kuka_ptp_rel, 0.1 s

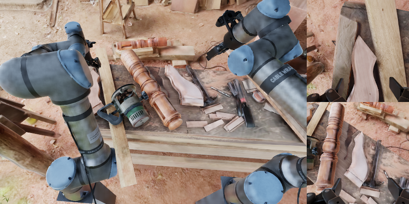R joints -57 -79 -99 -67 92 -4, 499 -205 392, 34 25 -90, 60 -80 0, 88. L joints -70 -112 -96 -62 90 10, 616 460 101, 0 -1 -100, 17 -98 1, 87. Camera -145 30 940, 56 3 -83, 7 -100 1

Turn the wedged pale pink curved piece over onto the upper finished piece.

L: PTP_REL {A1 0.03, A2 -0.01, A3 -0.10, A4 0.10, A5 0.01, A6 0.03}
